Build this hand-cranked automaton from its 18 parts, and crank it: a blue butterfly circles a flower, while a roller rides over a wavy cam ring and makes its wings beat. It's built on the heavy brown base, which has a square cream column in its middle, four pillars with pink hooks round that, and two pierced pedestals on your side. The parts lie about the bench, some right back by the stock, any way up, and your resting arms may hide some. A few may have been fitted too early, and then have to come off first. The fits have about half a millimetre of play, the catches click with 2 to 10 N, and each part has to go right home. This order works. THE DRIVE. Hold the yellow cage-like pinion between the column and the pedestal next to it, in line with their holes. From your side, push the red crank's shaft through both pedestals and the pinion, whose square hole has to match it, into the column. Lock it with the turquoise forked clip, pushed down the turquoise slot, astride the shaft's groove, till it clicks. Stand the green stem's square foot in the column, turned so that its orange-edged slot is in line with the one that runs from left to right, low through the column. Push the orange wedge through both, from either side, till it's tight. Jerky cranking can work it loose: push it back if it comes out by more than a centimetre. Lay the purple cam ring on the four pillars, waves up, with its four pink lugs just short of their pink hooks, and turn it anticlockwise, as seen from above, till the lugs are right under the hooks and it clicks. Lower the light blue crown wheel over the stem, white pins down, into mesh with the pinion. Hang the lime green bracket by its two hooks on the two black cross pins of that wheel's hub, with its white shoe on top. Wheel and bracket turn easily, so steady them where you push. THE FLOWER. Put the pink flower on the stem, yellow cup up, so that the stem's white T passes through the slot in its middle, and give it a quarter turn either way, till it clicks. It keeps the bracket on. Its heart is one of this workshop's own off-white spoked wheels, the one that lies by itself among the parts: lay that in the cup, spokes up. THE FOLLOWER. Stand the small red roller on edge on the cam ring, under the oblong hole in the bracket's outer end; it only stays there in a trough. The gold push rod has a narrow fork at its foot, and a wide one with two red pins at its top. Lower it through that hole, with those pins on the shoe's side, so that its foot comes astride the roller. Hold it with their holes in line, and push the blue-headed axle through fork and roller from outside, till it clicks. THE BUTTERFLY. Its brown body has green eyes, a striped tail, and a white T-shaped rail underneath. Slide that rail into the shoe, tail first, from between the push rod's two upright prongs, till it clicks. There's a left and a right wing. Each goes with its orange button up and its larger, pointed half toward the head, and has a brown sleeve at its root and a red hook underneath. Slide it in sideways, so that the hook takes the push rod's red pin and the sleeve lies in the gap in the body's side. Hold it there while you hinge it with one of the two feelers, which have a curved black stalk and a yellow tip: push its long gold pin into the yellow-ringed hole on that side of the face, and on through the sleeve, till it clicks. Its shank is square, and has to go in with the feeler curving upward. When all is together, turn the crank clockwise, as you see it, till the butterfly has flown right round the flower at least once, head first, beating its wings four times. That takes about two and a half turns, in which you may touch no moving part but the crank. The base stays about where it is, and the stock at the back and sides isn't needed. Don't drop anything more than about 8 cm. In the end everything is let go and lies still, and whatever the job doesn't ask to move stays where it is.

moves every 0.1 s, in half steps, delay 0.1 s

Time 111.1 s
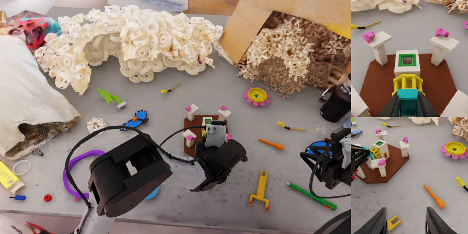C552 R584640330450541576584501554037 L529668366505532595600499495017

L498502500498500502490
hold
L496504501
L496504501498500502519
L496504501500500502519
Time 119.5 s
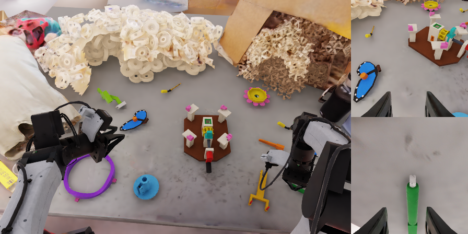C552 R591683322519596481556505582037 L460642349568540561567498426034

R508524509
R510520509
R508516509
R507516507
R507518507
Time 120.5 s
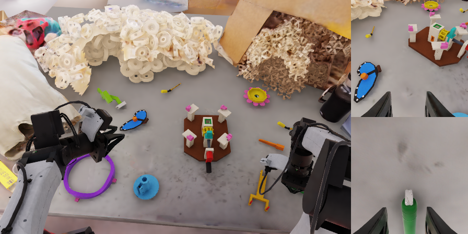C552 R592688322519597483556504583037 L460642350568539561567498426034

R503504506
R501504504
hold
hold
hold
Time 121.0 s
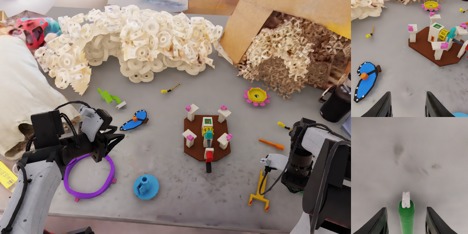C552 R592688323520597483556503583037 L460642350568539561567498426034

R500500500500500500462
R500500500500500500462
R500500500500500500484
R500500500500500500488
R500500500500500500488
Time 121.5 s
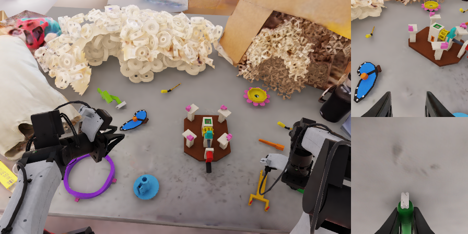C552 R592688323520597484556503583013 L460642350568539561567498426034

R500500500500500500488
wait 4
R500484500
R500466500
R497444507504502499490
R497422519508502497490
R492410548525508490490
R485406569538514486490
R473414584546518484490
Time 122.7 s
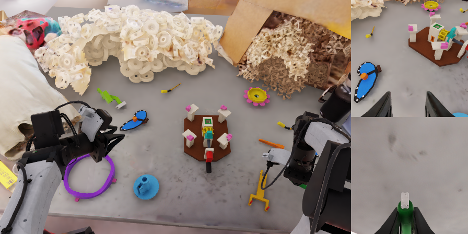C552 R592680326522597488557497582013 L460642350568539561567498426034

R470422590550522485490
R481440570541520489490
R482438574545522490490
R481430580549522490490
R484434572545518490490
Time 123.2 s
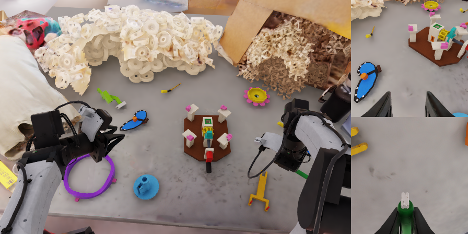C552 R586675337527596502564481574013 L460642350568539561567498426034

R477426581552518493490
R473422584556520495490
R463416593562522498490
R456412599567522499490
R453410597570524505490
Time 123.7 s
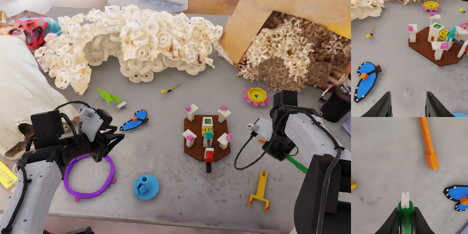C552 R579669349530593522569463562013 L460642350568539561567498426034

R451408595570524507490
R448408590569524513490
R445408584569522515490
R442408579568522519490
R440408575568520521490
